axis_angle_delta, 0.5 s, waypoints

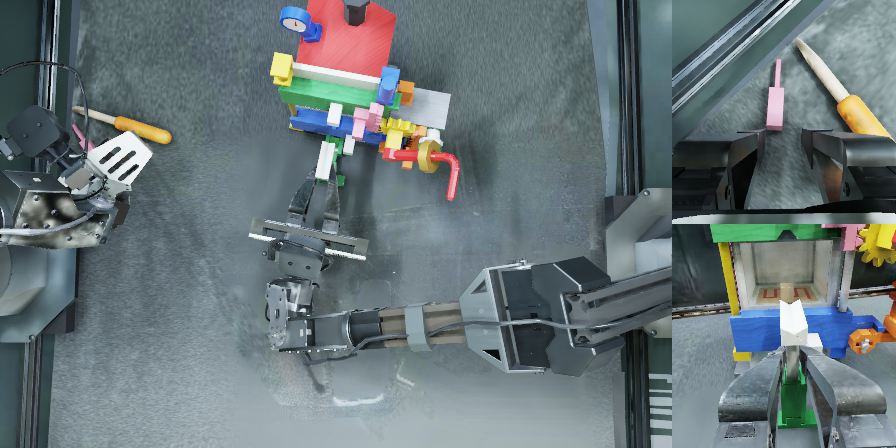R 123 19 83, 98 -21 0, -21 -98 0, 9. L 155 346 17, 50 38 -78, 63 -78 3, 26. Camera 2 -2 719, 8 1 -100, -1 -100 -1

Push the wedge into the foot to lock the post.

right position: 0.0 0.0 0.0; gripper: 0.0
left position: -0.7 1.2 -0.4; rotation: 0.93 0.24 0.27 2.4; gripper: 2.7
